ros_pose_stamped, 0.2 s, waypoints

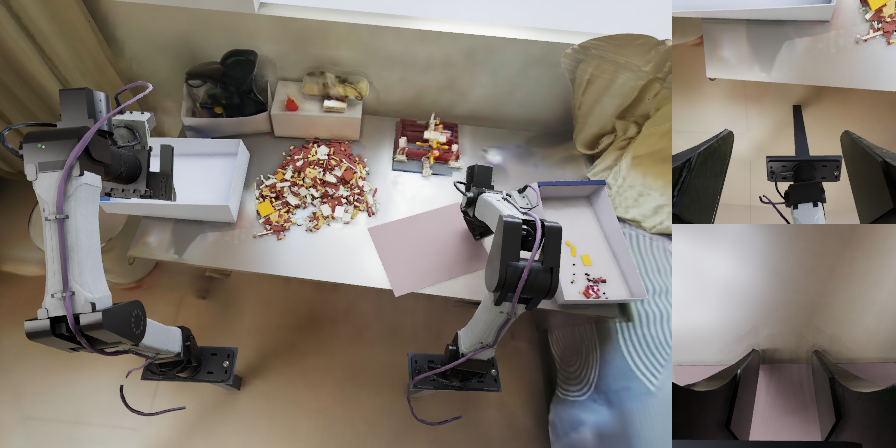R 378 -424 20, 23 -59 -78, -95 -29 -6, 43. L 275 349 304, 47 0 -88, -3 -100 -1, 87. Camera -122 -21 932, 48 0 -88, 3 -100 2
right_pose: {position: {x: 0.3776, y: -0.4241, z: 0.0196}, orientation: {x: 0.752, y: -0.568, z: 0.285, w: 0.174}}
right_gripper: {position: 0.0426}
left_pose: {position: {x: 0.2750, y: 0.3494, z: 0.3036}, orientation: {x: -0.970, y: 0.014, z: -0.243, w: 0.003}}
left_gripper: {position: 0.0870}

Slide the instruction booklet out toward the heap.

right_pose: {position: {x: 0.3498, y: -0.3981, z: 0.0086}, orientation: {x: 0.775, y: -0.567, z: 0.225, w: 0.165}}
left_pose: {position: {x: 0.2748, y: 0.3493, z: 0.3037}, orientation: {x: -0.970, y: 0.014, z: -0.243, w: 0.003}}
